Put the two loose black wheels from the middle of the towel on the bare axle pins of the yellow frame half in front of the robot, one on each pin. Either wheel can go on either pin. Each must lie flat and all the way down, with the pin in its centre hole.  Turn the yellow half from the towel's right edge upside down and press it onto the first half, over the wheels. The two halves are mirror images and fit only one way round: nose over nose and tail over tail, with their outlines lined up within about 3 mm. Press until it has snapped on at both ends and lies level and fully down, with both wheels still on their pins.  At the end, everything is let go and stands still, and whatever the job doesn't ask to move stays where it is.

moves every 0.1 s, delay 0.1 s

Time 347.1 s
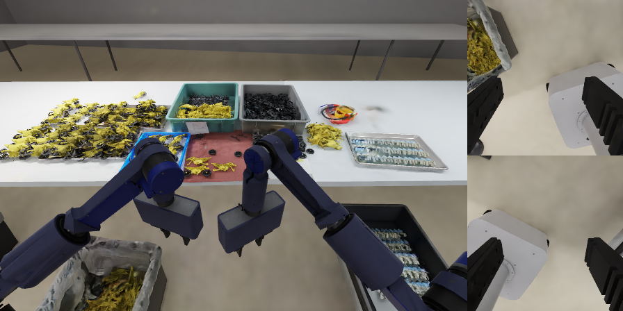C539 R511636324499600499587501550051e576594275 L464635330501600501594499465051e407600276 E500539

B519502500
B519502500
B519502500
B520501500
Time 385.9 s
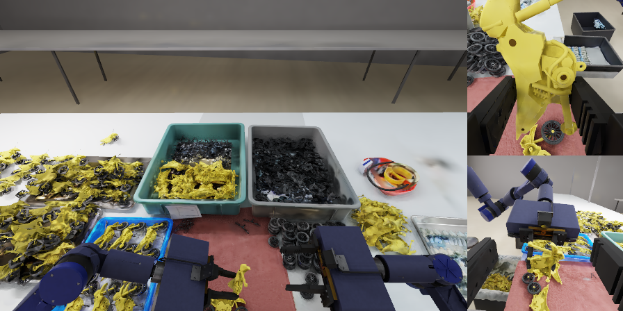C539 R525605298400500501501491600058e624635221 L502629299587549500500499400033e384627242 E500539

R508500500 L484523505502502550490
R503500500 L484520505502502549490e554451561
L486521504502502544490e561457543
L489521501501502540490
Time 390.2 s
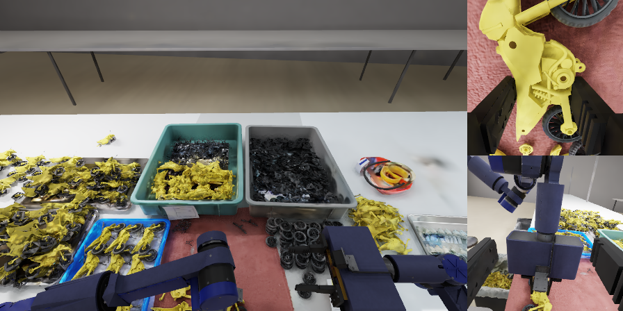C539 R528605298400500501501491600058e626635221 L492660300500600500495500400033e412604272 E500539

L501502499 B501501508
L502502499 B501501509
L502503499 B501501510
L503497499 B501501511
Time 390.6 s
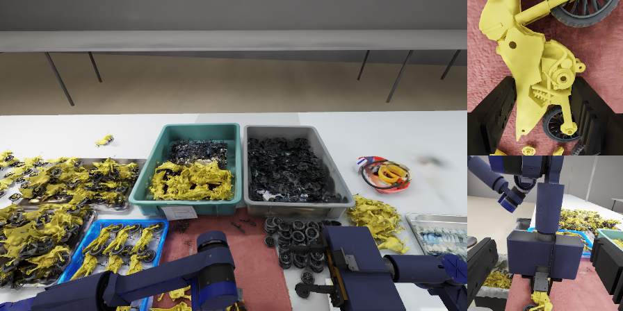C539 R528605298400500501501491600058e626635221 L492660301500600501495501400033e412604272 E500539

L504492498 B501501510
L502492499 B501501509
L501492500 B501501509
L501495500 B501501506
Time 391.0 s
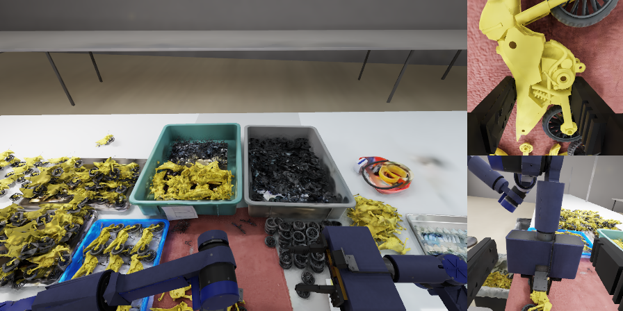C539 R528605298400500501501491600058e626635221 L492659300499600500495500400033e412604272 E500539

hold
hold
hold
hold
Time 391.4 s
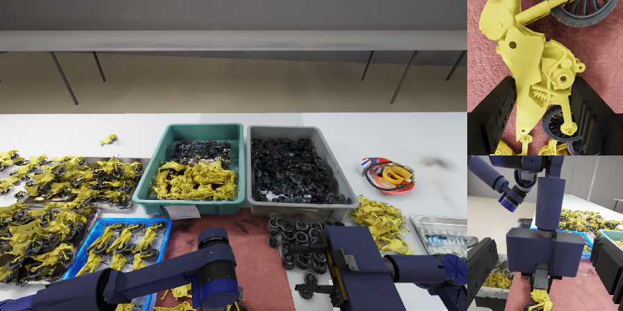C539 R528605298400500501501491600058e626635221 L492658300499600500496500400033e412603272 E500539

hold
L501506500
L502510500
L501509500
L498508500
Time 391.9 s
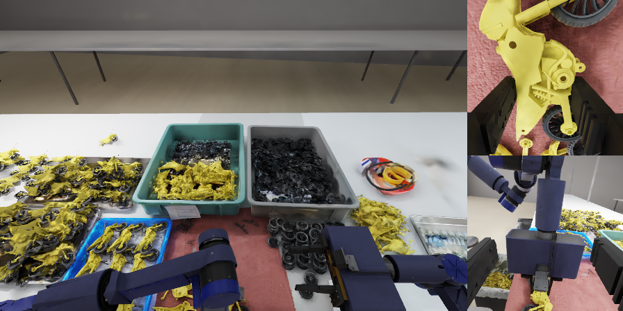C539 R528605298400500501501491600058e626635221 L493659300500600500496500400033e412604272 E500539

L498504500
L500502500
hold
hold
L500501500499500500517
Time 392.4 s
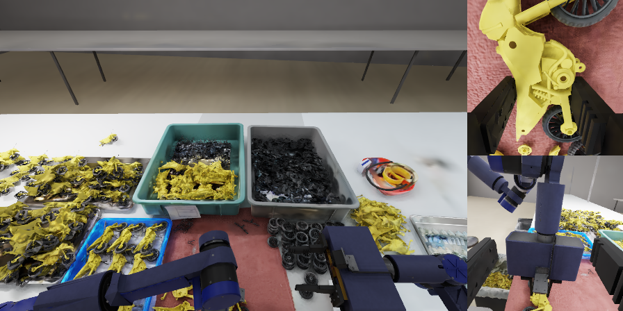C539 R528605298400500501501491600058e626635221 L493660300500600500495500400033e412604272 E500539

L500501500499500500517
L500501499500500500510
hold
hold
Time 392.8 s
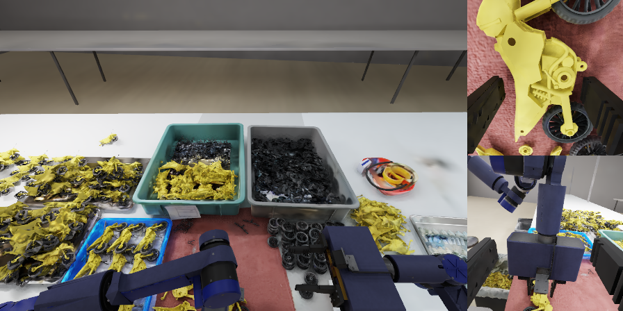C539 R528605298400500501501491600058e626635221 L493661301500600500495500400049e413604272 E500539

hold
L501489499
L502477499
L501469500
L501465500
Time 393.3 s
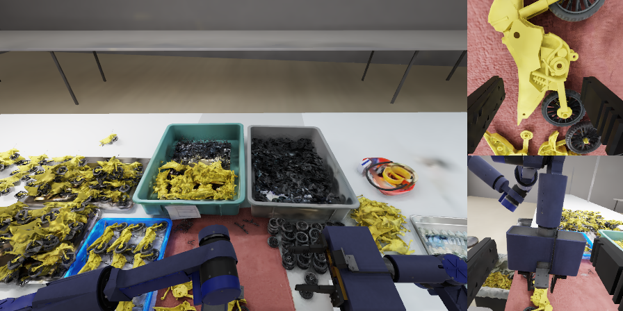C539 R528605298400500501501491600058e626635221 L493655300499600499496499400049e413602273 E500539

L501473500
L501482500
L500492500
hold
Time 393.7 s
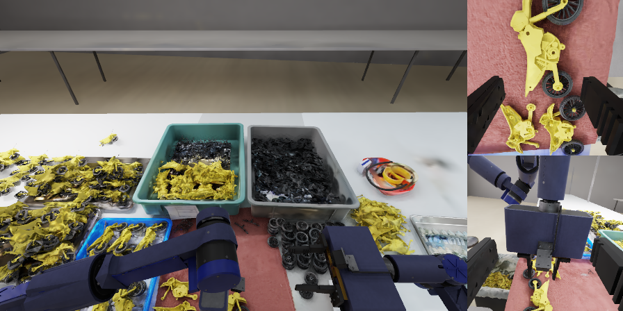C539 R528605298400500501501491600058e626635221 L493645300499600499496499400049e414599276 E500539

hold
hold
hold
hold
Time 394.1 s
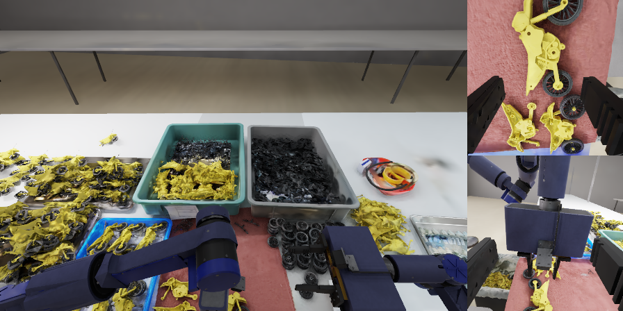C539 R528605298400500501501491600058e626635221 L493645300499600499496499400049e414598276 E500539

hold
hold
hold
hold
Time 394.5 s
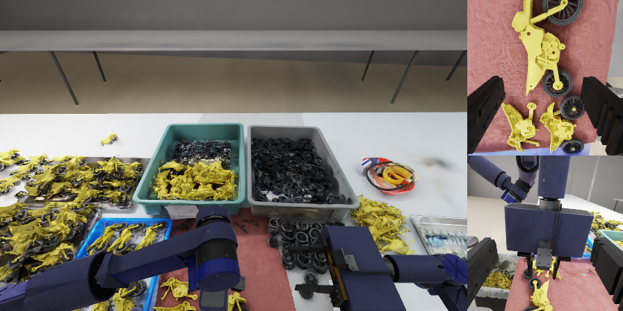C539 R528605298400500501501491600058e626635221 L493645300499600499496499400049e414598276 E500539

hold
hold
hold
hold
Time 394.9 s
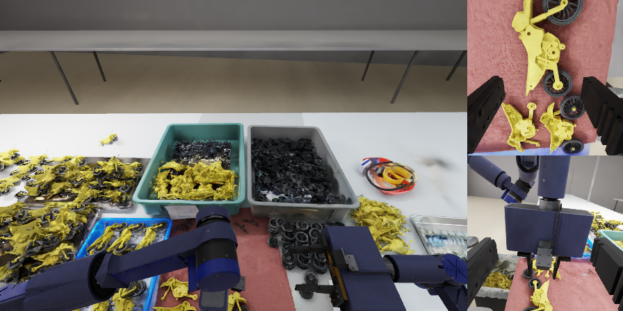C539 R528605298400500501501491600058e626635221 L493645300499600499496499400049e414598276 E500539

done
